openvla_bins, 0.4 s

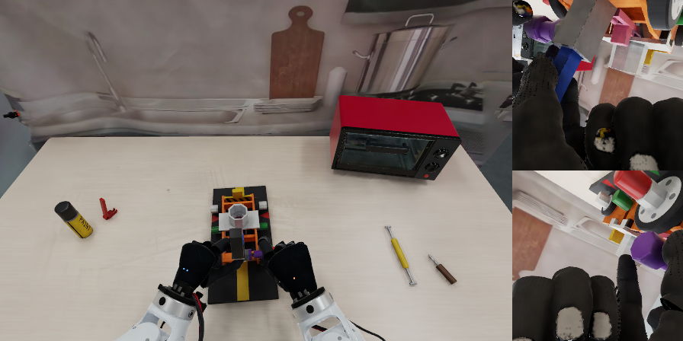R 29 190 643, -52 13 84, 8 99 -10, 32, tips -10 -132 194, -2 -178 190, -4 -127 90, 6 -125 86, 10 -127 69. L -32 182 600, 85 11 51, -9 -93 35, 10, tips -14 149 186, -14 161 176, -11 134 94, -1 132 79, 10 126 67. Camera 699, -2 -68 -73

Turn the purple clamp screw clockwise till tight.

128 128 128 157 126 130 99 128 128 128 128 128 128 128 128 128 128 128 128 128 128 128 128 128 128 128 128 128 0 128 128 128 128 128 128 128 128 128 128 128 128 128 128 128
